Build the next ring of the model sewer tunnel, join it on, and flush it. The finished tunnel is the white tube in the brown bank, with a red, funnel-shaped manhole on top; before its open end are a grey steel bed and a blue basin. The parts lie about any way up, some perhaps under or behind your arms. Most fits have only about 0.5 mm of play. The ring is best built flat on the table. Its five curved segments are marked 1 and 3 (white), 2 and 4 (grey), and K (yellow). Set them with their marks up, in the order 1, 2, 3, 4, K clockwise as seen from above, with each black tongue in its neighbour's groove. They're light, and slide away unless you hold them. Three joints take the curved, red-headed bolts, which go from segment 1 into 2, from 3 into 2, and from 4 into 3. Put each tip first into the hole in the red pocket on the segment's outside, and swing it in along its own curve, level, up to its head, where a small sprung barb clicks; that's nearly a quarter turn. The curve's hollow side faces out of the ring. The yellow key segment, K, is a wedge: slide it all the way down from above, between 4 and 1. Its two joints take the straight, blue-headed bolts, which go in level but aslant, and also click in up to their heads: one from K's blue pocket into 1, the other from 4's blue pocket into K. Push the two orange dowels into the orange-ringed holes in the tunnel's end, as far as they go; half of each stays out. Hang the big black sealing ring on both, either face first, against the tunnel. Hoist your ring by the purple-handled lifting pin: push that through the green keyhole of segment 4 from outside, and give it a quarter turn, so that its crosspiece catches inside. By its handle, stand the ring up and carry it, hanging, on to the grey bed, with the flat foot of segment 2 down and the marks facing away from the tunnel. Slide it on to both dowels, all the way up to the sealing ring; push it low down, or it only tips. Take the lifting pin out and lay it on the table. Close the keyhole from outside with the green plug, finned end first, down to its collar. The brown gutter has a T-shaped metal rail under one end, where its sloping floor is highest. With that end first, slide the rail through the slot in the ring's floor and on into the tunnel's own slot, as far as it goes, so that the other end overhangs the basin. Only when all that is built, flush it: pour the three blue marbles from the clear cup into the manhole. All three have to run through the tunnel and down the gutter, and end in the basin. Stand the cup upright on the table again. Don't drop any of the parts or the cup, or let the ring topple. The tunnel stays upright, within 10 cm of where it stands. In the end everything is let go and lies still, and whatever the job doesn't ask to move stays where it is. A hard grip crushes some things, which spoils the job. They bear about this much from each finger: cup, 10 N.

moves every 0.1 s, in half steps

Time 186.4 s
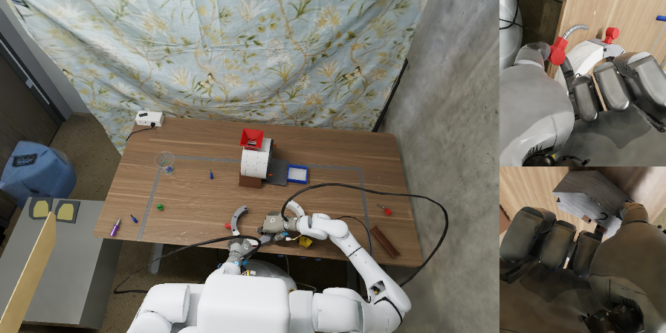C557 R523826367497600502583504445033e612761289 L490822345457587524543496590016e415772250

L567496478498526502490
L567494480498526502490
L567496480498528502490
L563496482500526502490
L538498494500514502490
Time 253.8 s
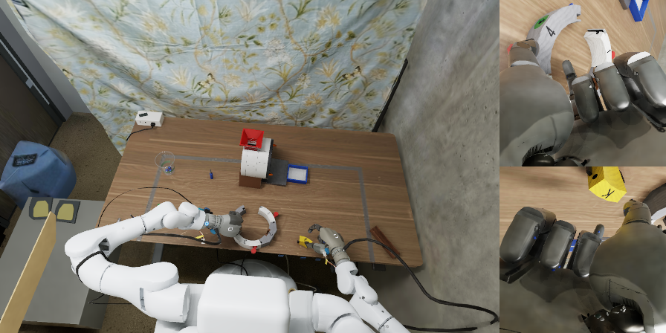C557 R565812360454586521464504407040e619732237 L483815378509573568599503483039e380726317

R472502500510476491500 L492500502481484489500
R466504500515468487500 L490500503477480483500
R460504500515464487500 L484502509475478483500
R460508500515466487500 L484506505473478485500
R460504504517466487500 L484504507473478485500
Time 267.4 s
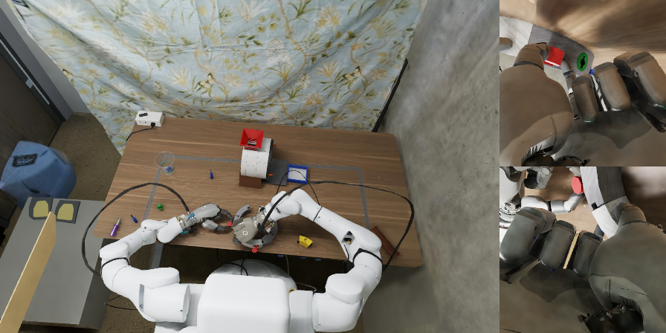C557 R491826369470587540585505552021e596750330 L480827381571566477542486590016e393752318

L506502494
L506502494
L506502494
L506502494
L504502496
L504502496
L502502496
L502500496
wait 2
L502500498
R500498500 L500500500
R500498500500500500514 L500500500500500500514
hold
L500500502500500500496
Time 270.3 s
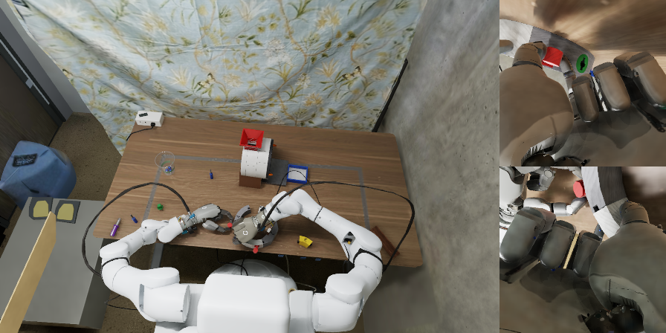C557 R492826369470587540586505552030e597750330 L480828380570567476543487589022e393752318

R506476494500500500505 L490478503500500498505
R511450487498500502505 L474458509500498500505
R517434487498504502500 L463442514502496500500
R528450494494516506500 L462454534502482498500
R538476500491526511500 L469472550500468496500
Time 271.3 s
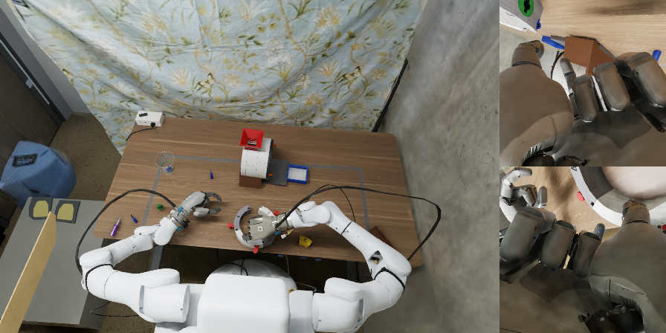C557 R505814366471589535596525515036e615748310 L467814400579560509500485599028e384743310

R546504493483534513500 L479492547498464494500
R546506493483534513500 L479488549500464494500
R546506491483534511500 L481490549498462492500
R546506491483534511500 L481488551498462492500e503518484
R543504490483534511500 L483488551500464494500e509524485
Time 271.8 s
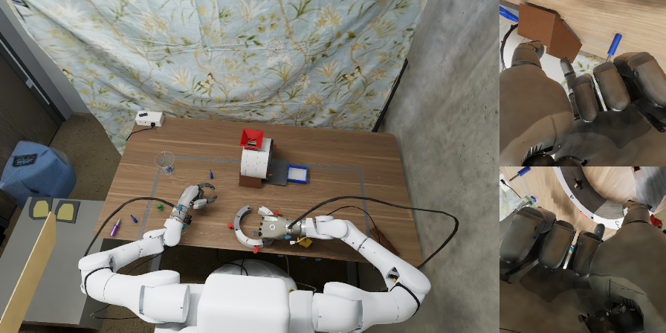C557 R515814365470590531591537481036e623742296 L461811414575556535466488593028e384744308

R545506489483534511500 L483486551500464492500
R543506490483534511500 L481490551500462492500
R543506490483534511500 L483486553500462492500
R541504488483532511500 L485486553500464492500
R543504488483532511500 L485484555500464492496e536554496
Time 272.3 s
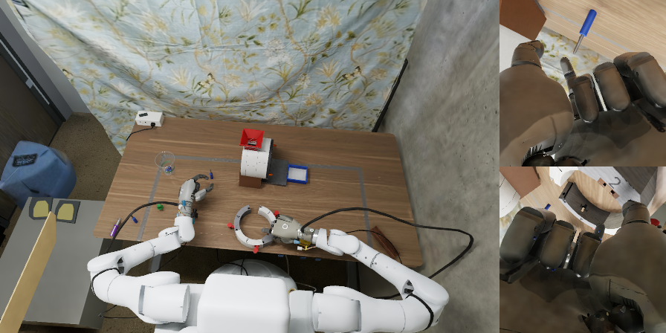C557 R525813365469591527576541450036e628733285 L455809428562553557437491577028e389752308

R541504488485532511500 L483482559502462494500e549568487
R541504486483534513505e508470461 L479484555500460492500
R539506484481532513505e501486446 L475490553499460490500
R539506484483532513500 L482490533500476492500
R543506488481536513500 L489500511500490496500
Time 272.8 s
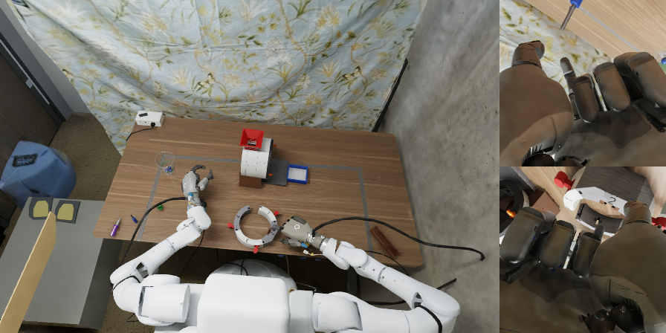C557 R535813364466591524555540427040e629728276 L452805440548550572418495558027e402767306

R547506485479540515500 L492504500e519522475
R547506483479540515500e494496430 L496504498e522526471
R549508483479540513500e489520406 L494508494
R549506485479540515500 L492508496
R544498492483538515500
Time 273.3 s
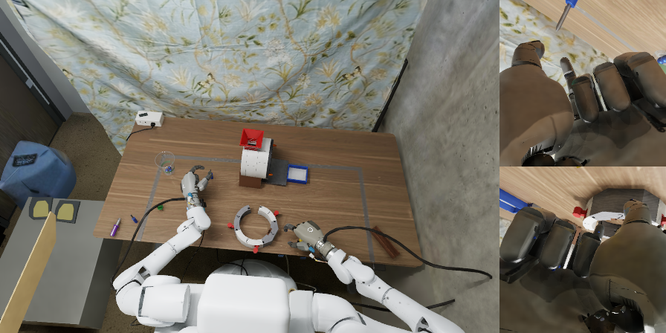C557 R545814362463590521524531408040e627730259 L451806439547550573418495557027e404770303

R540496496485536513500e473532411 Le526526472
R538496494485534515500e471532415 Le532530466
R540492500485536517500 L492508496498496496500
R542492500485536515500 L494506496
R540494498485536513500
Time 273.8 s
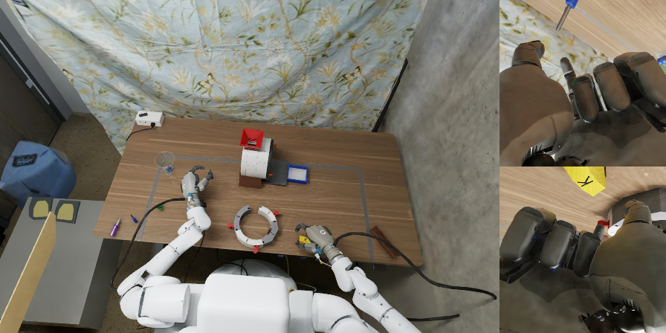C557 R555813361458589520492518402040e621735243 L451806439547550573418495557027e408773300

R536496496487532513500 Le531524474
R530494496489526511500 Le534526472
R526496497490522509500 L494506496
R514496499494514504500 L494504498
R510496499496510504500
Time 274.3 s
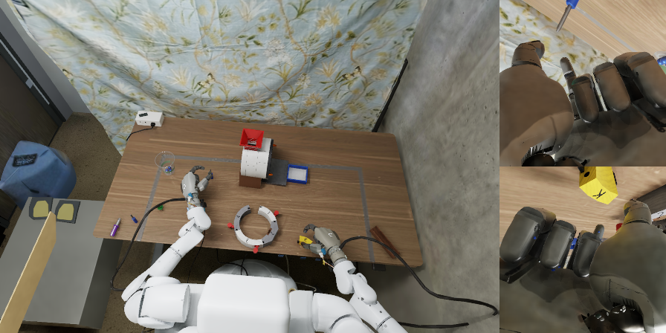C557 R561813361456587520473508404040e618736236 L451806439547550573418495557027e411776297

R512496501496512506500 Le525516483
R516498501494514506500 Le529518480
R516496499494514504500 L498504498
R514494501494512504500
R510496501496508504500
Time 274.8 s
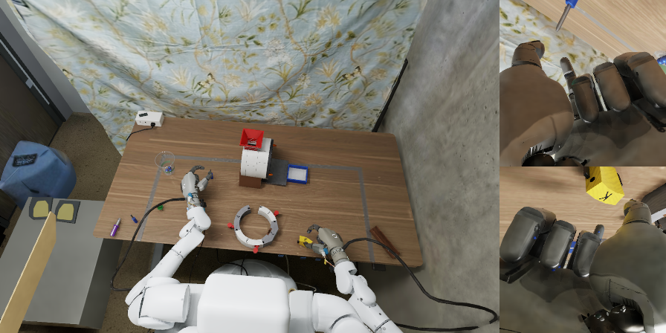C557 R565813360454587520463502407040e616737233 L451806439547550573418495557027e414778295

R506496502 Le515510489
R502496502 Le516508491
hold
hold
hold
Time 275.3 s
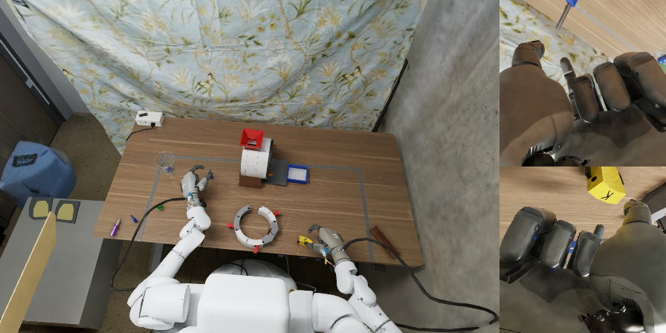C557 R565813360454586520462502408040e616737233 L451806439547550573418495557027e416778294

hold
hold
hold
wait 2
R498512502 L504510506500508500500
R494524504 L507520514500516500500
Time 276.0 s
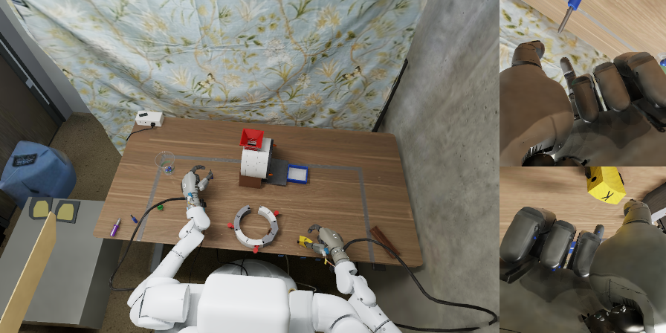C557 R565813360454586521462502408040e615737233 L452807440549549572419495558027e416778294

R492538504 L503530522500520502495
R490540507 L503530524500520502495
R490536507 L505528522500518502500
R492522504 L503514516500512500500
R494518504 L503512512
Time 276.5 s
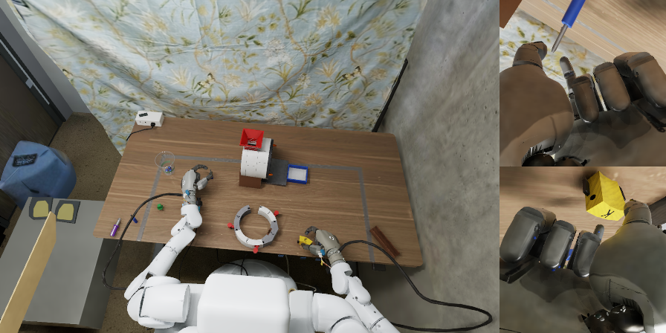C557 R563821361454586521461501408040e616741237 L452813444559550563429495570022e413776299

R494518504 L507510512
R494518502 L509514510500502500500
R496516502 L511510509
R498512502 L506506506
R496512504 L508504506
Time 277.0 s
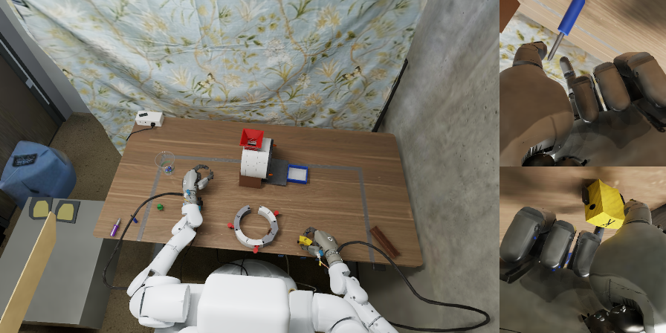C557 R563825362454586520461501408040e615743238 L453816446560550563429496571022e414776302

R494514504 L510506507
R494514502 L510508507
R498508502 L508504506
L504498504
L504496502
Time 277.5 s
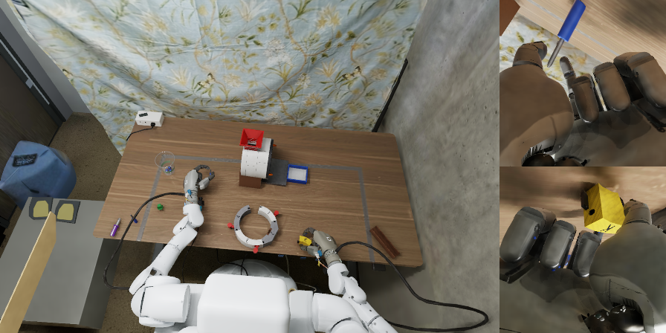C557 R562826362454586520461501408040e615745239 L454818447560550563430496571022e416776303

L504496502
L502496502
L502496502
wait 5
R500500500500500500460 L500500500500502500479
R500500500500500500460 L500500500500502500479
R500500500500500500484
R500500500500500500483
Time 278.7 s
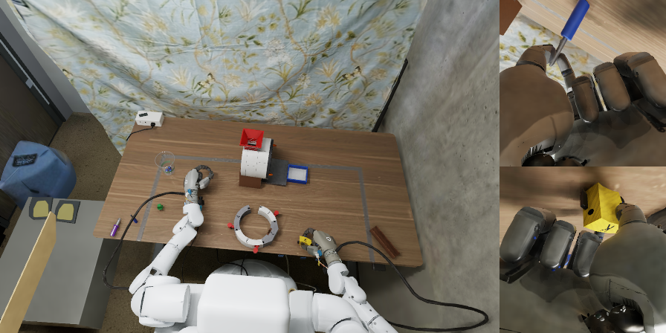C557 R562826362454586521462502408021e615745239 L455817447561550562430495572002e415776303

R500500500500500500483
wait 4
R500488498 L500488498
R500474498 L500472498
R487456511 L502472492497504512500
R473444524500498500490 L499480488493510522500
R475456521 L499488490495508516500
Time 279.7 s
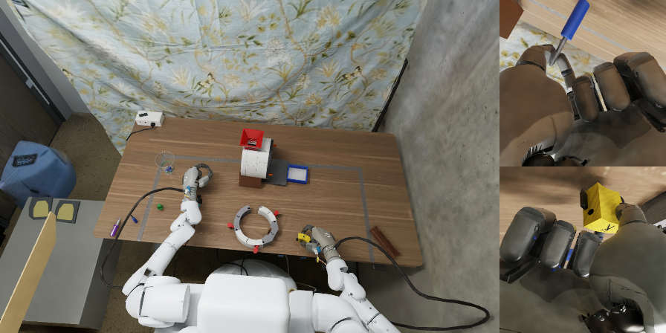C557 R559819364454587520462501407021e616744240 L454813446558557558433492574002e410774302

R470458532502496502490 L501496490495506514500
R462462538500496500490 L505504484493508518500
R451450547502492500490 L503502484491512523500
R466464532502494502490 L503500490495508514500
R464468532502494502490 L504498492497506514500
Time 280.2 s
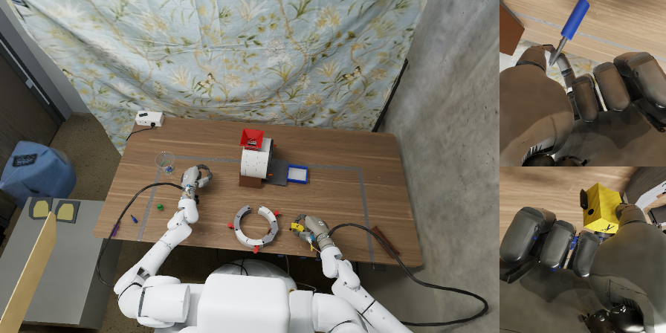C557 R551811372453587518466501406021e618747249 L455815443552569551440488579002e405770302

R456472539500492500490 L505500488495508518500
R445462547502490500490 L503498486493510520500
R443470551504488500490 L503496488493512522500
R437482552504484500490 L505498488493512522500
R439490554502482500490 L505498488491512523500
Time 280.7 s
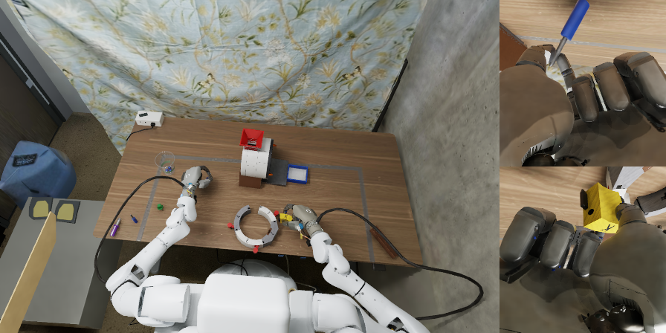C557 R538807382452587513476501403021e618754264 L455816439543581541450484585002e399766303

R437492552502486500490 L505498488491510523500
R433490548504488500490 L505494490493510522500
R426492542502488502490 L507496488493512520500
R453494527500494502490 L506496494497508512500
R456492529500494502490 L504496494497506514500
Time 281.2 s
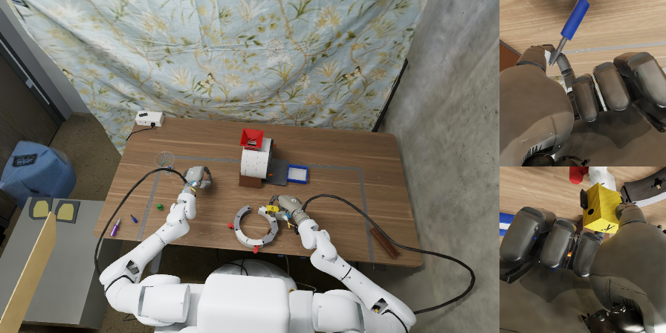C557 R525806391451587509485502401021e613762279 L455817436531589532460482590002e396761306

R444496533500492500490 L503500490495508518500
R430494540502490500490 L505498488493512520500
R451492527502494502490 L504494494497508514500
R453494527500494502490 L504494494495508516500
R444498531500492500490 L505500488493510520500
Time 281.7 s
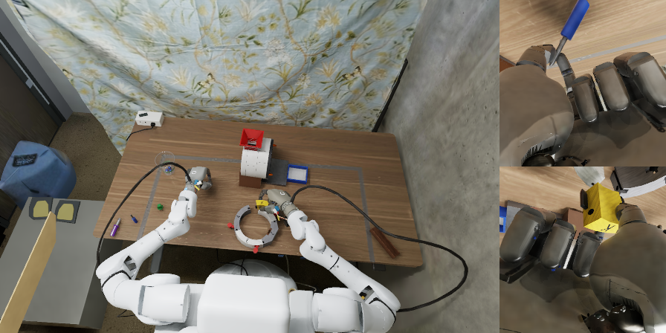C557 R513807398452587506491502400021e606767289 L455818433518595524469482593002e393757310

R438494532500490502490 L507496490493510520500
R461514518502494502490 L507498488491512525500
R486538509 L507498484490516531500
R498534498 L509498483490516533500
R498518494 L509498483490516533500
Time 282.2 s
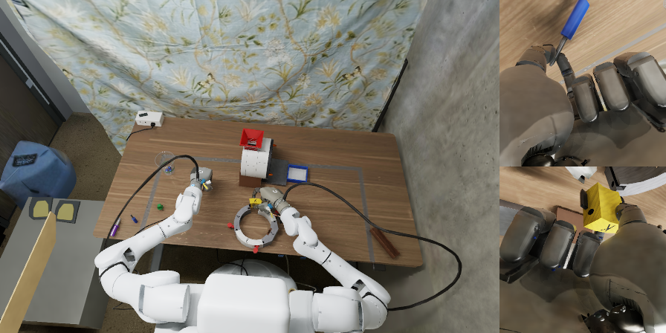C557 R507811402451587506495503400021e602770294 L455820428495599514485485598002e392752316

R496502498 L511500483488516531500
L509500483488516531500
R496500498 L509498483488518533500
R496498498 L513498483488518533500
L513500483488518533500
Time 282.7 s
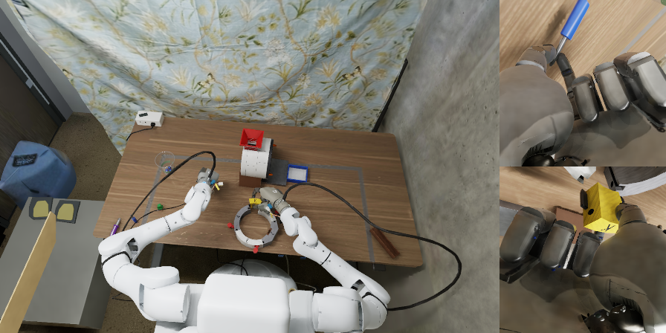C557 R507811402451587506495503400021e601770294 L455821423467594504501496600002e395748324

L513500483488518531500
L511508487489514527500
L510512491493512522500
L510510493497508512500
L508512498498504504500
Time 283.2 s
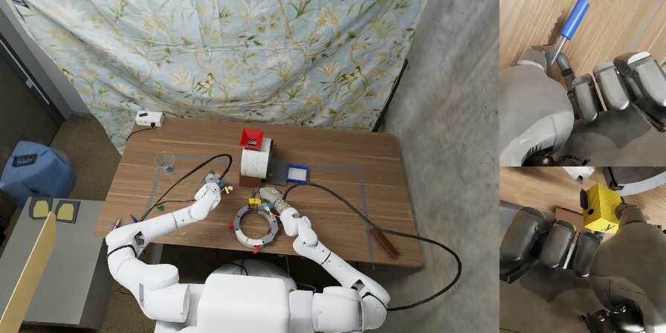C557 R507811401451587505495503400021e601770294 L457824420451587501511504599002e398747330

L504512502
L504514502
L504516500
L504518498
L506518498
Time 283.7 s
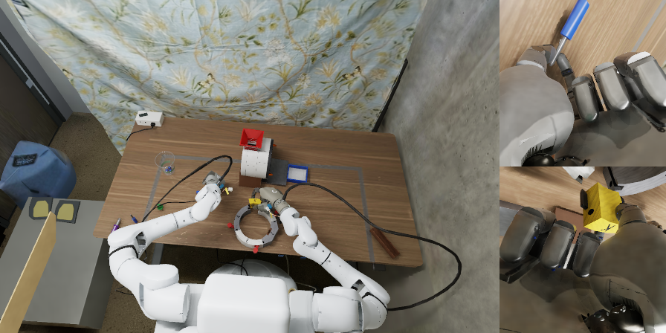C557 R507811401451587505495503400021e601770294 L456827420451587502511504599002e399748330

L506512498
L506506498
L504502500
L504502500
L504502500
L504500500
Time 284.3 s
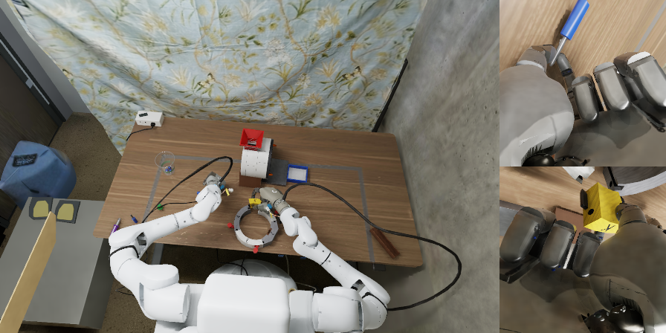C557 R507811401451587505495503400021e601770294 L457829420451587502511504599002e400749330

hold
hold
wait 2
R500504500 L500506500500500498500
R500506500 L500512500500500494500
R500510500 L500520498499500490500
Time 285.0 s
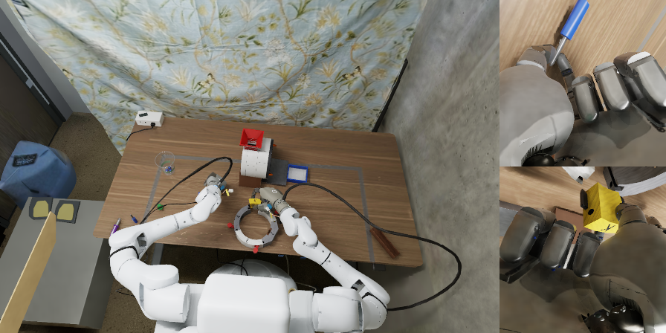C557 R507812401451587506494503400021e601770293 L458830420454589502512504599002e400749329

R498514500498502500490 L494520500499500490500
R498516498 L492518500500498496514
R498514498 L492512500500498500506
R500514500 L498506500500500500506
R500512500 L500502500500500500506
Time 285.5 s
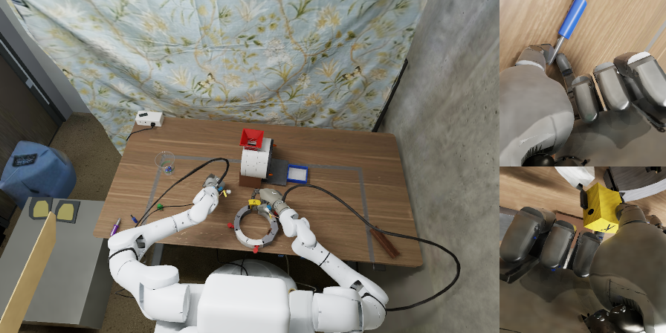C557 R506814401451587505493502400021e600771293 L457833420456590502512503599007e399750328

R500512500 L500500500500500500512
R500512500 L500496500498500500511
R500510500500496498490 L504484500496500500510
R500510498 L506470504496498498505
R502508500500494500490 L505470510484496497500
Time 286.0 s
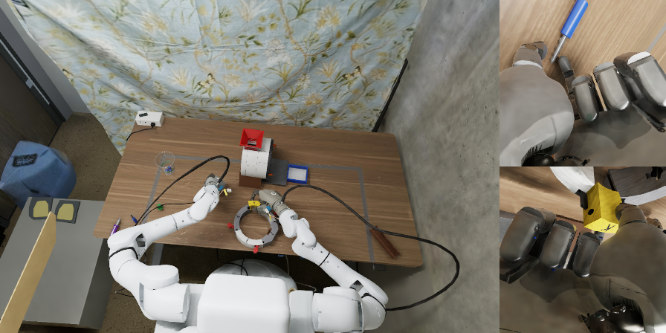C557 R506816401451587504496502400021e600771293 L458832418456590496511509599020e400749330

R504508502500494500490 L497480512472494498500
R506510502500494498490 L491482523470492500500
R504508502 L489482527468490500500
R504508502500496500490 L491486523466490500500
R502508502500494500490 L489486525468490500500
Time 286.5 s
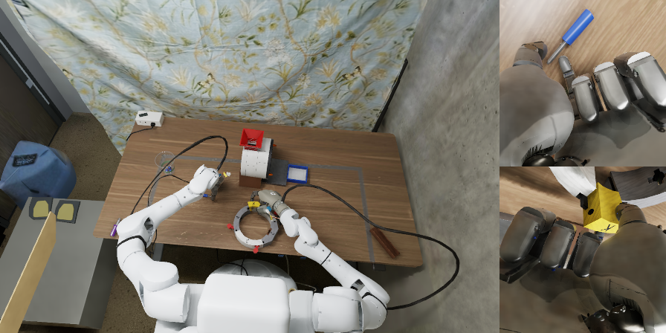C557 R506818401451587502500503400021e601770294 L456831419458584466504540592020e408744340

R506506502 L489488525466490500500
R506504504 L489488523466490500500
R504502502 L489488523466490498500
R502500502 L489490519464490498500
R502500502 L487494517464490500500
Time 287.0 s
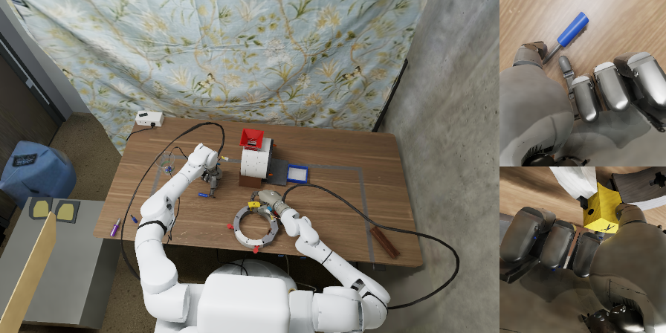C557 R506819401451587502501503400021e602770294 L455830421463570438500566575020e427738353

L489494513480492503500
L488496509490494503500e592464525
L490498507
L488498507
L492500504e492502500
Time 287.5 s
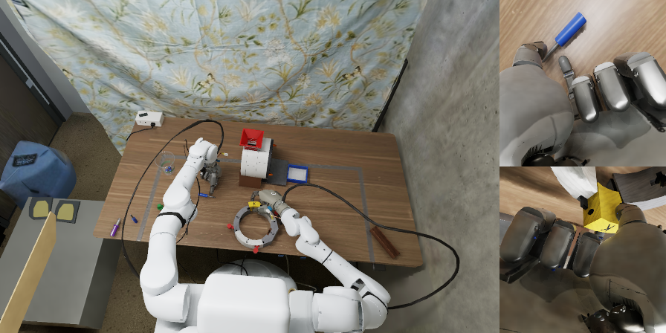C557 R506819401451587502501503400021e602770294 L455830422464565433498571570020e445731358

L494500502e488504499
L496500502e484504499
L496500502e480506497
L496500500e480506497
Le480506497
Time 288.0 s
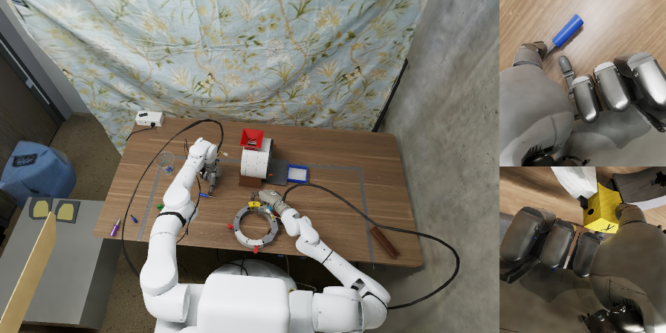C557 R506819401451587502501503400021e602770294 L454830423464565433497571571020e445731358

hold
Le490504499
Le488504499
Le484504499
Le484504499
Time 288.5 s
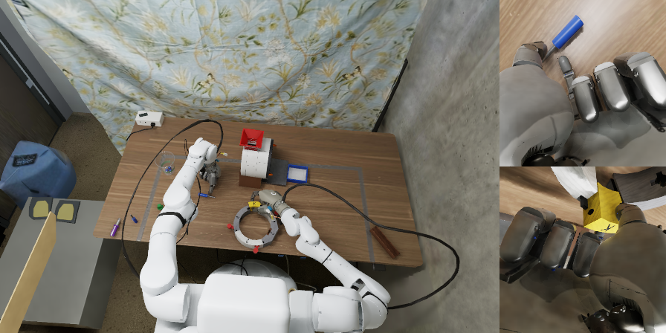C557 R506819401451587502501503400021e602770294 L454830422464565433497571570020e443732358

Le486504499
Le486504499
Le486504499
R500502500 L496492500508500496500
R500504500 L492482500516502491500
R500508500500496500490 L482480495525504485500e316538440
R498510500 L481482489533506480500e330530427
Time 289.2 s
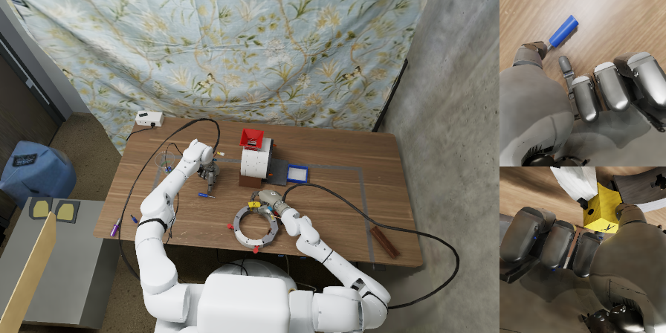C557 R506820401451587501503503400021e602769294 L453827424468574441502562578020e423736352

R500512502 L479486487535506478500e351522418
R500514500 L477490483533506480500
R498514500500498500490 L479494485531504482505
R496514498 L483496487529504480505
R496512500 L481498487529504480500
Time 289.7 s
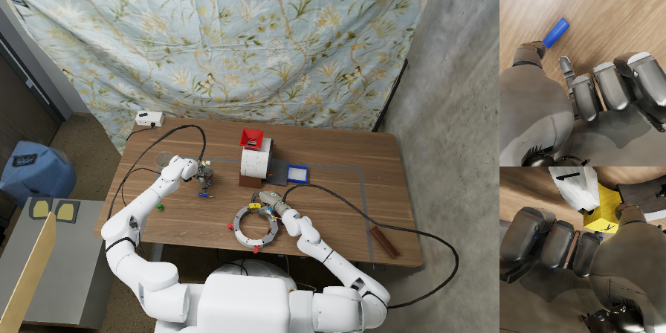C557 R507823401452587500504502400021e601770294 L449823423482593468515535593024e397739334

R496512500 L477498487529504482500
R496512500 L477498485529504482500
R496510498 L479500485525504485500
R496506498 L483504485516502491500
R496506498 L485502487516502491500
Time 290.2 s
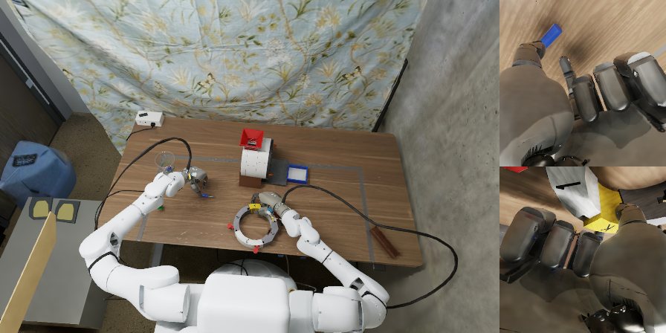C557 R507825402451587500504502400021e601770294 L445822422493599488520513597024e386737321

R496508498 L488496493521502487500
R496506498 L484500493517502489500
R496508498 L487508491506502496500
R496508498 L496506494
R496506498
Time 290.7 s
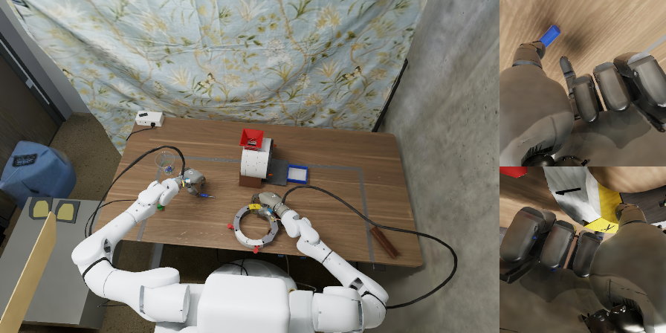C557 R507826402451587501504503400021e600770294 L443822421500600499522501597024e383735315

R496504498
R498504496
R498504496
R498504496
R498504496
R498504496
R500502498
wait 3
L500510500
R500502498 L500520502
L502530500
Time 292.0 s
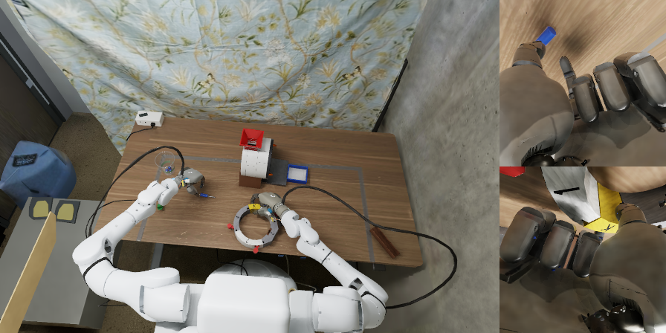C557 R507826402451587501504503400021e600771294 L443823422500600500522500598024e383736315

R498502498 L506536496
R498502498498500498490 L506536494
L506524494
L504520494
L504520496
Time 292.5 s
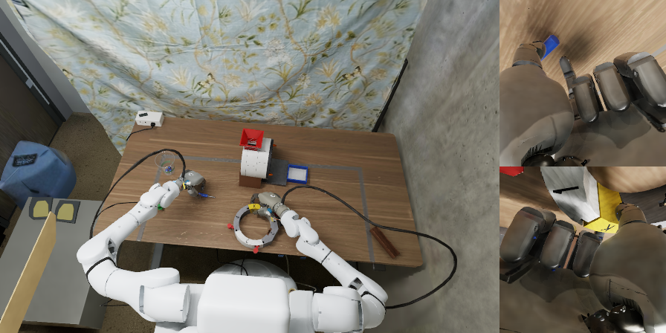C557 R506826402452587501503503400021e600771295 L443828422500600500522500598024e384739316

L504522496
R498502500 L504518494
R498502500500500496490 L504518496
L504520496
L506516494
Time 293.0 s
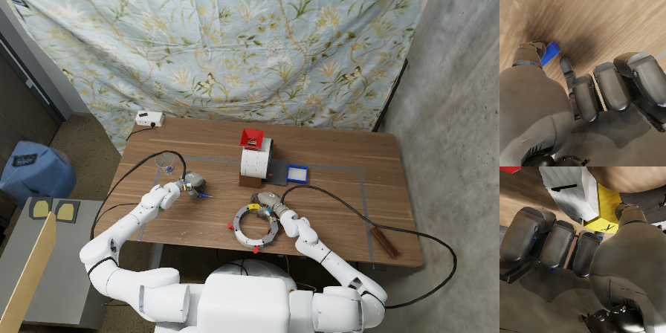C557 R506826402453588501504503400021e600771295 L443832422500600500522500598024e385740317

L504510494
L504506496
L504506496
L504506496
L504506496
L502504496
hold
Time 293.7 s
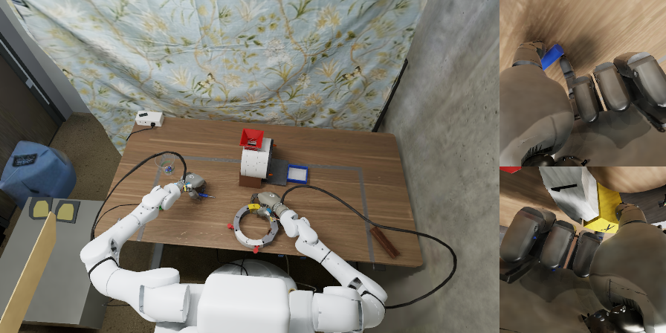C557 R506826402453588501504503400021e600771295 L443833422500600499522501598024e386741317

hold
hold
hold
L500500500500498500474
L500500500500498500474
L502500500500500500493
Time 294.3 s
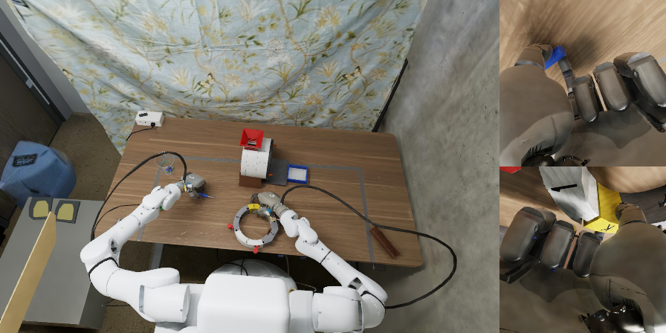C557 R506826402453588501504503400021e600771295 L443833422500600499522500598010e386741317

L500500500500500500493
L500500500500500500493
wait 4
L500486500
L500472500
L515462483
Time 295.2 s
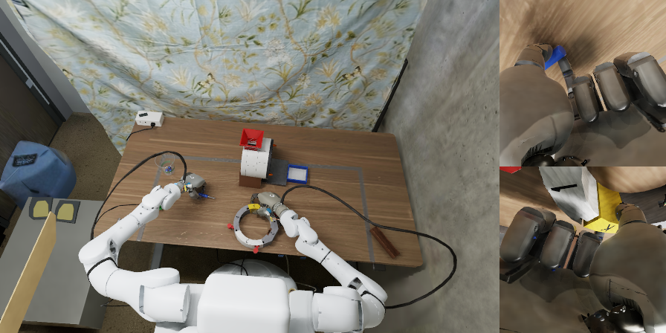C557 R506826402453588501504503400021e600771295 L444830420500600499522501598010e385739316

L528460466502498498493
L543470445
L546484435
L541490446500502498493
L541490446500500496493
